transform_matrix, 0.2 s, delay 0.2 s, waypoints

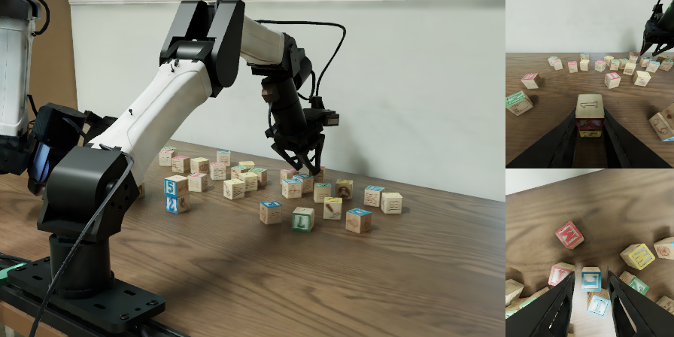R 596 -164 49, 40 -11 -91, -25 -97 1, 44. L 344 65 50, 97 0 -26, 0 -100 0, 29. Camera -368 -766 341, 77 59 -25, 61 -79 1
right matrix: 0.882 -0.252 0.398 0.596 -0.226 -0.968 -0.112 -0.164 0.414 0.009 -0.910 0.049; gripper: 0.044
left matrix: 0.256 0.002 0.967 0.344 -0.002 -1.000 0.003 0.065 0.967 -0.003 -0.256 0.050; gripper: 0.029

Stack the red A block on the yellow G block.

right matrix: 0.882 -0.255 0.396 0.596 -0.229 -0.967 -0.113 -0.163 0.412 0.009 -0.911 0.045; gripper: 0.041
left matrix: 0.252 0.000 0.968 0.344 -0.009 -1.000 0.002 0.065 0.968 -0.009 -0.252 0.043; gripper: 0.060
